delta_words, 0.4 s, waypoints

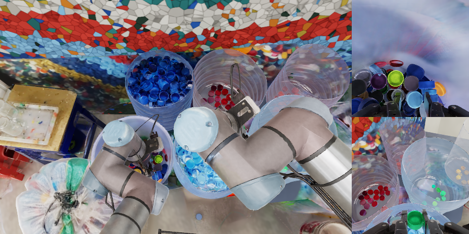R 181 612 220, 48 82 30, 52 0 -85, 24. L -97 881 164, 20 98 -10, 27 -15 -95, 39. Camera 1005, 0 92 38, 100 0 0

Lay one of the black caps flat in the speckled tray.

R right 85 up 4 away 14 tipaway 0 close 24 L right 11 down 46 near 3 tipaway 1 ccw 4 tipright 3 open 1
